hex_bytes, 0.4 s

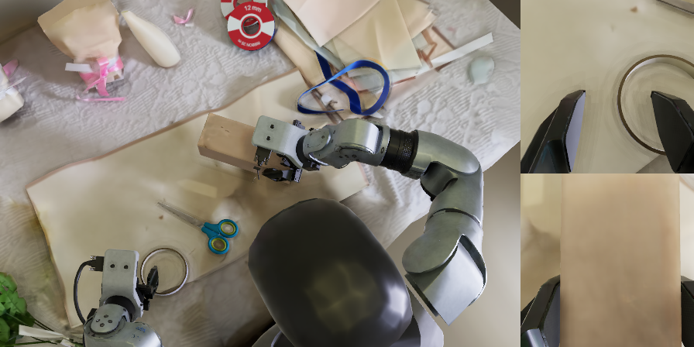R 22 895 383, -52 81 26, 32 -10 94, 63. L -205 933 190, 8 70 71, 99 -1 -10, 49. Camera 961, 0 93 36, 100 0 0

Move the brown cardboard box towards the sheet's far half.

98F7F09128F789F4AB4DC7BD8048917EF802802B06
